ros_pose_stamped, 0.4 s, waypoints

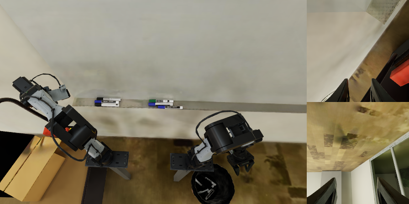R -33 -448 2, -62 -26 -74, 33 -94 6, 49. L 246 491 158, 45 26 -86, -75 -42 -51, 28. Camera -177 -42 965, 47 3 -88, 4 -100 -1
right_pose: {position: {x: -0.0329, y: -0.4481, z: 0.0022}, orientation: {x: 0.920, y: 0.148, z: -0.353, w: 0.087}}
right_gripper: {position: 0.0490}
left_pose: {position: {x: 0.2457, y: 0.4913, z: 0.1577}, orientation: {x: -0.833, y: 0.484, z: -0.134, w: 0.231}}
left_gripper: {position: 0.0279}

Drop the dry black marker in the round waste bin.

finished: true
